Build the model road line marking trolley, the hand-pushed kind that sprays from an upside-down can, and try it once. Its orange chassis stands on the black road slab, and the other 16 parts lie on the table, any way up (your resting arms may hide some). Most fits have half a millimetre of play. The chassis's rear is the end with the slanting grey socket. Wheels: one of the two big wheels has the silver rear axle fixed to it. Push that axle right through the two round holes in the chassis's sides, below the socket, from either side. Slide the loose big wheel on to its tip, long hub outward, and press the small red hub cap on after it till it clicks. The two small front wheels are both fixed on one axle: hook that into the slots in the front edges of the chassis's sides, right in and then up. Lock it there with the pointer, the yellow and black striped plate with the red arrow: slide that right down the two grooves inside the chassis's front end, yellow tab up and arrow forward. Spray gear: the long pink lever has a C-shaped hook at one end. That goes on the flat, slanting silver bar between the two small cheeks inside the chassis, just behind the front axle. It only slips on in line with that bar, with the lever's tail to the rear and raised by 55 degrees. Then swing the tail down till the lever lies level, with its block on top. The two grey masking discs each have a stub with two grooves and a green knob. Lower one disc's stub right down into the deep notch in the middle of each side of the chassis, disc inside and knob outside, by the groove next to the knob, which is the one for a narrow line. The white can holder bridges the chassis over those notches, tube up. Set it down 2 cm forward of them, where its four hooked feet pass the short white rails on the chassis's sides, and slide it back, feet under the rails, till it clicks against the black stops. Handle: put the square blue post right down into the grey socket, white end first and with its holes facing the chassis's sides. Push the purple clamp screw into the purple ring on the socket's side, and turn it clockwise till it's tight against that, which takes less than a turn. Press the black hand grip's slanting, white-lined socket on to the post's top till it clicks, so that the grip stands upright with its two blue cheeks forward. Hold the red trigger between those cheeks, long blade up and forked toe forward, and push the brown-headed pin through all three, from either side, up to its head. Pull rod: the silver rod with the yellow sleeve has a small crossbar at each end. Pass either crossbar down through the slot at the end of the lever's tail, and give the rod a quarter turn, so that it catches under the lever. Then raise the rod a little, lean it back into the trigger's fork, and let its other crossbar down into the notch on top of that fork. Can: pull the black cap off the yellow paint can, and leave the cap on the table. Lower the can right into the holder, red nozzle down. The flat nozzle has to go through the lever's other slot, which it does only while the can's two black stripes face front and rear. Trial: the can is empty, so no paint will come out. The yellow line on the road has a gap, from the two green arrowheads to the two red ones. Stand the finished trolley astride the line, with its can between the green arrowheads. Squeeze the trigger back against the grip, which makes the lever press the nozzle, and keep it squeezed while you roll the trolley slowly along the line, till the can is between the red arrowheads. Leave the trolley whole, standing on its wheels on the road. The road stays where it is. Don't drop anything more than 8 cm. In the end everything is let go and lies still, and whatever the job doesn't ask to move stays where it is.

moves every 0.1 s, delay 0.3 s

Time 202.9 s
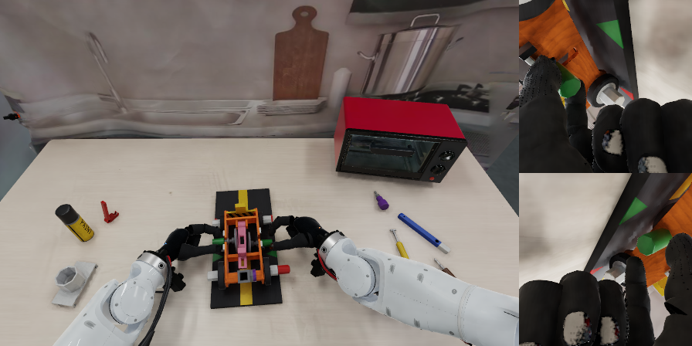C547 R505664342404524486508473404027e591596263 L470661338597525504490525596013e417615226

L499506501
L500508501
L500508500
L500505500
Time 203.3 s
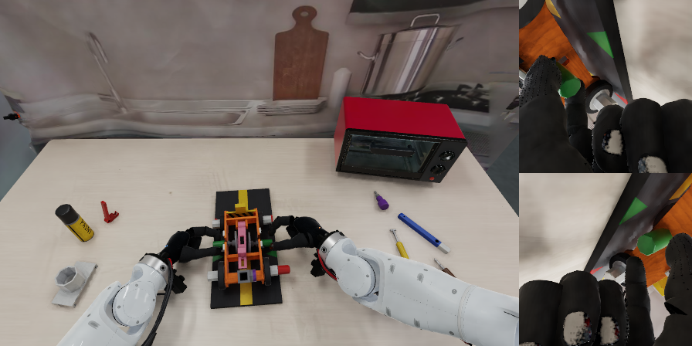C547 R505664342404524486508473404027e591596263 L470663338597525504490525596013e418615227

hold
hold
hold
hold
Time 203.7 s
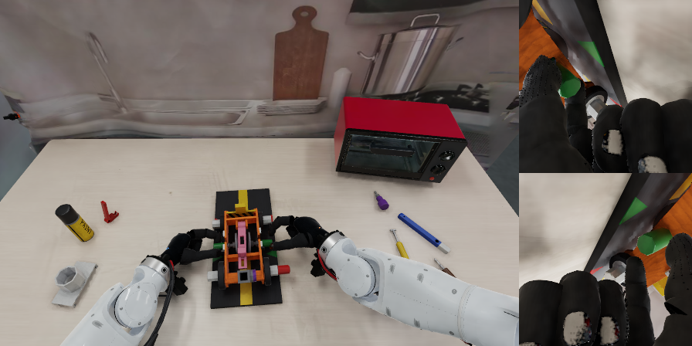C547 R505664342404524486508473404027e591596263 L470665338597525504489526596013e418616227

L500500500500500500521
L500500500500500500521
L500500500500500500511
hold
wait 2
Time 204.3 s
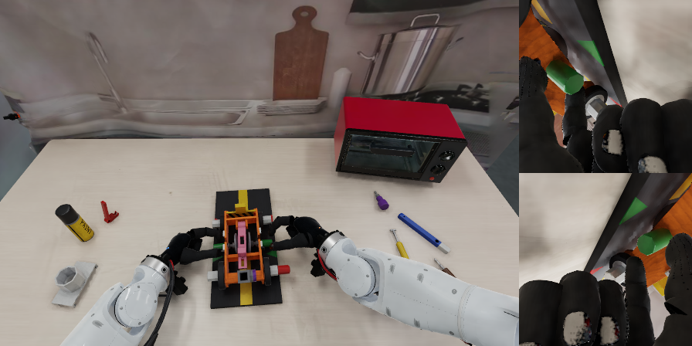C547 R505664342404524486508473404027e591596263 L470665339597525504489525596026e418616227

hold
L495499500
L491498500
L487497500
L487497499
L481497497500499502500
L474496496500498504500
